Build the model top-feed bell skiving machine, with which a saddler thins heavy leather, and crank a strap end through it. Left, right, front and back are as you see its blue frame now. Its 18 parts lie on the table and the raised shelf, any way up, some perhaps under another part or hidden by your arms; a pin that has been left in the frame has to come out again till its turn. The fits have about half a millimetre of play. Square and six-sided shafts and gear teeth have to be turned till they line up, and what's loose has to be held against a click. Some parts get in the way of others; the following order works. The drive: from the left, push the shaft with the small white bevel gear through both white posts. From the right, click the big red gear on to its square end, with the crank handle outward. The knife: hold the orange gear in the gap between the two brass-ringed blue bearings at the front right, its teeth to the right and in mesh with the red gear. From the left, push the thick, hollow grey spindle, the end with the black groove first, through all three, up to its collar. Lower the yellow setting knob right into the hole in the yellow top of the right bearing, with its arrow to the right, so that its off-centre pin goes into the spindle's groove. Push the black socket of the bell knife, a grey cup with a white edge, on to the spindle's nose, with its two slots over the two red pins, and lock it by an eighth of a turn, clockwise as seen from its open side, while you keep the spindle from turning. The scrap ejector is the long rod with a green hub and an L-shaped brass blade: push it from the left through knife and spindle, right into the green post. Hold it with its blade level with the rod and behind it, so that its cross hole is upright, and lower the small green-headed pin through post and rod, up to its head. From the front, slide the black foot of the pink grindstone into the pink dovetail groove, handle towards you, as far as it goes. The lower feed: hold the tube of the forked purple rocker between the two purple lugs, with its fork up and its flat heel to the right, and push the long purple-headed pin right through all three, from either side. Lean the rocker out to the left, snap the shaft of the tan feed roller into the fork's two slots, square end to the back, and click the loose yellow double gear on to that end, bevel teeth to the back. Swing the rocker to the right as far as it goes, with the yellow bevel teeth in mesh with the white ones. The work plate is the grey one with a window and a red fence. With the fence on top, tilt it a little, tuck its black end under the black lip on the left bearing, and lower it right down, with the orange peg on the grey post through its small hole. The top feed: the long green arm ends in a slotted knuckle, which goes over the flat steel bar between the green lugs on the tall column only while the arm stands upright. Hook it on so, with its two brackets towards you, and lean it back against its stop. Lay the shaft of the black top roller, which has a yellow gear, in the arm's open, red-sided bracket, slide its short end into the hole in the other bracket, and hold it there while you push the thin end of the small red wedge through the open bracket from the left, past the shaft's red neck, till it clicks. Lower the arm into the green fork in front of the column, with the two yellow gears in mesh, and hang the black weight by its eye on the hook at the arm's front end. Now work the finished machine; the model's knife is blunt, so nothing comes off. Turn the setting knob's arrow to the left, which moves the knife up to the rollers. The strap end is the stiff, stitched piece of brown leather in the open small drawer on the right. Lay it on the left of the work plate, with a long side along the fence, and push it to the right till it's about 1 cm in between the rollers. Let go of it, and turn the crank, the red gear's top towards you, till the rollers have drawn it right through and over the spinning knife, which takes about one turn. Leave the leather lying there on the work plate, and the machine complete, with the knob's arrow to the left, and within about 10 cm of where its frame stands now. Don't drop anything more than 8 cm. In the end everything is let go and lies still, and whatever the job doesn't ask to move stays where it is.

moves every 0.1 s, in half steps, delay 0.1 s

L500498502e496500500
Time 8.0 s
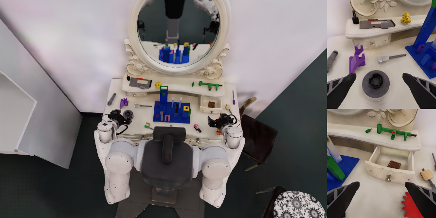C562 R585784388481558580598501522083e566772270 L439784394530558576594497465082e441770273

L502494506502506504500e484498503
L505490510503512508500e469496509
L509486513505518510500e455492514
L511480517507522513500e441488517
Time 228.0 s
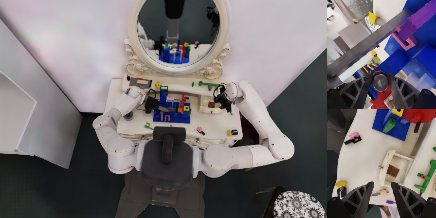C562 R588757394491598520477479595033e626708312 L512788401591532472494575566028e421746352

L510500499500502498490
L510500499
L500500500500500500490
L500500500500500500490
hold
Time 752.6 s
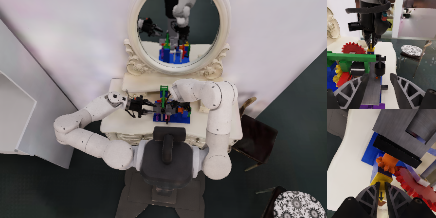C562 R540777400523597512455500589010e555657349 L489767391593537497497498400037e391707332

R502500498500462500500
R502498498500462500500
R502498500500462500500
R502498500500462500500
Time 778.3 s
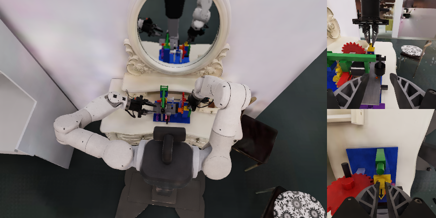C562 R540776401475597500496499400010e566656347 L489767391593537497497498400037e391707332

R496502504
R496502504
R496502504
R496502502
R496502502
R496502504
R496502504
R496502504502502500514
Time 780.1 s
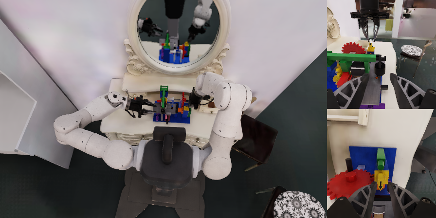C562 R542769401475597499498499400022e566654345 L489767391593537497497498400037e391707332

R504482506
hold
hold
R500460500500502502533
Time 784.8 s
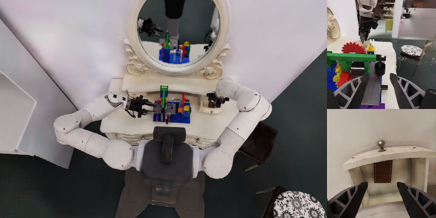C562 R591793420501599516403497523054e597678349 L489767391593537497497498400037e391707332

R496510504500500498500
R498510502
R498508502
R498508502
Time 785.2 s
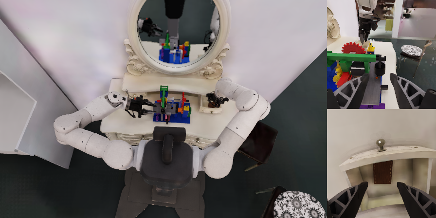C562 R591794420502599516403498523054e596679350 L489767391593537497497498400037e391707332

R496508504
R496508504
R496510504
R498510502
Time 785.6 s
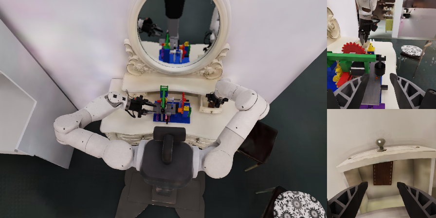C562 R591796420502599516403498523054e596680351 L489767391593537497497498400037e391707332

R498510502498500498500
R498506502
R496508502
R498510502
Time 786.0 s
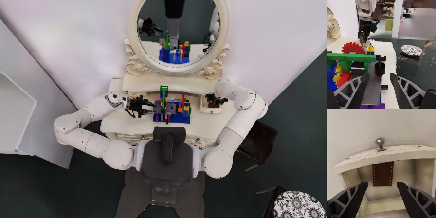C562 R591797421502599515403499524054e595681352 L489767391593537497497498400037e391707332

R496510502
R496510504
R496510504
R498510502
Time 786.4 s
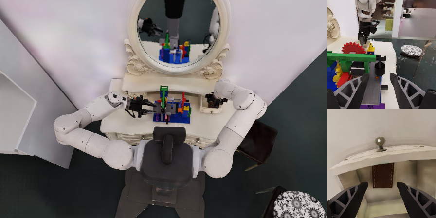C562 R591799421502599515403499524054e595682353 L489767391593537497497498400037e391707332

R496506502
R496506504
R496508504
R498510502
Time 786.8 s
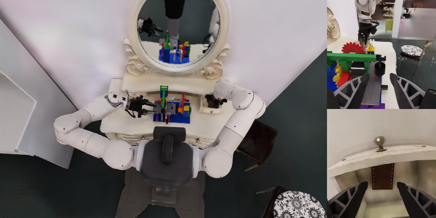C562 R591801421502599515403499524054e594683353 L489767391593537497497498400037e391707332

R498510502
R496510504
R496510504
R496508504
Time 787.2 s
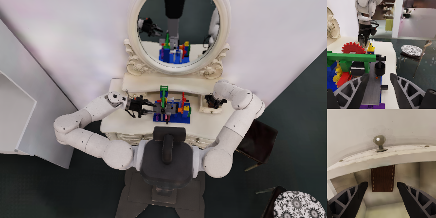C562 R591803422502599515403499524054e594685354 L489767391593537497497498400037e391707332

R498508502498500498500
R496508504
R496510502
R498510502
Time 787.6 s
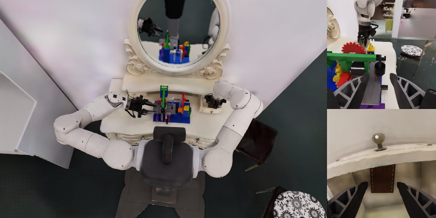C562 R591804422503599514403500524054e593686355 L489767391593537497497498400037e391707332

R498510502
R496510502
R496508502
R496508502
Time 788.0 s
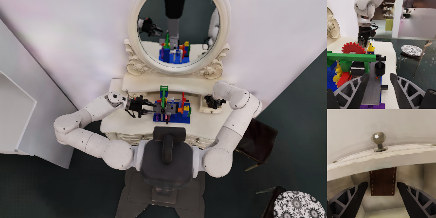C562 R591806422503599514403500524054e593687356 L489767391593537497497498400037e391707332

R496508504
R496508502
R498508502
R498508502
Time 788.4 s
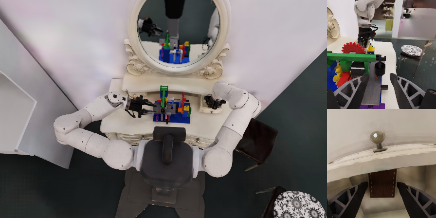C562 R591807422503599514403500524054e592688356 L489767391593537497497498400037e391707332

R496508502
R496506504
R496506504
R498506502
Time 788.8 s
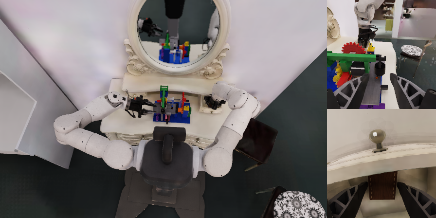C562 R591808423503599514403500524054e592689357 L489767391593537497497498400037e391707332

R498508500
R498508502
R498506502
R500500500
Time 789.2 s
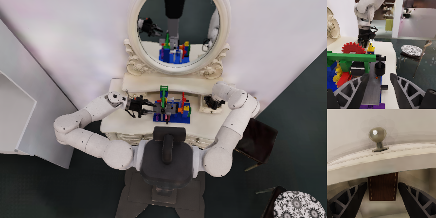C562 R591809423503599514403500524054e592690357 L489767391593537497497498400037e391707332

R500500500
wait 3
R498500500
hold
hold
R498500500500500500460
R498500500500500500460
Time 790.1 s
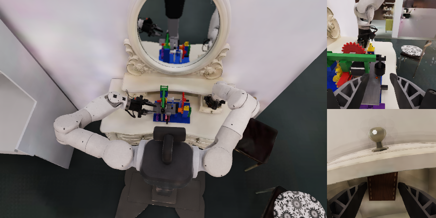C562 R591809423503599514403500524045e592690357 L489767391593537497497498400037e391707332

R500500500500500500460
R500500500500500500460
R500500500500500500460
hold
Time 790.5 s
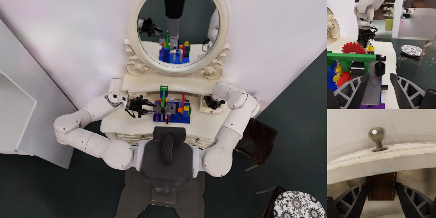C562 R591809423503599514403500524045e592690357 L489767391593537497497498400037e391707333

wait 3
R498492500 L512494501502500500525
R498486500 L522490500502500500525
R500482500 L528486500502502502514
R502482500 L528484500
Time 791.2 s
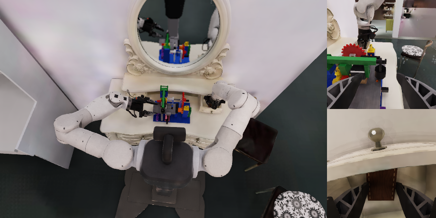C562 R591807423503599514403500523045e592689357 L492765391593538497497499400061e391706334

R502482500 L528482502
R502482498 L528484500
R502482498 L528484500502500502500
R502488500 L518488499
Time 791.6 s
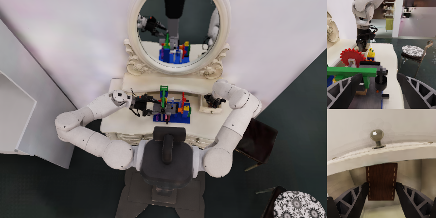C562 R591803423503599514403500523045e592686356 L497763392592538497498499400061e392706336

R502488500 L518488501
R502486498 L522488502
R502482500 L530484500502500502500
R502482500 L528484500
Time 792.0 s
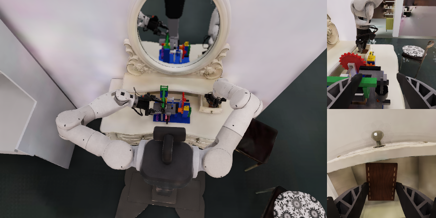C562 R591801423503599514403500523045e592685355 L501761392592539498498500400061e393705337

R502482500 L528484500
R502482498 L528484500502500502500
R502482498 L528484500
R502488500 L518488499
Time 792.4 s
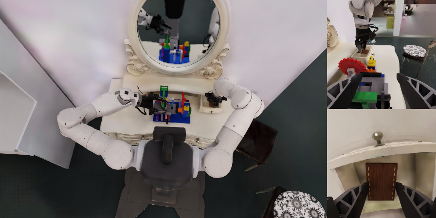C562 R591797423503599514403500523045e593682354 L507757392591540498498501400061e395703340

R500488500 L518490499502500500500
R500486498 L522488500
R500482498 L528484500502502502500
R502482498 L528484502
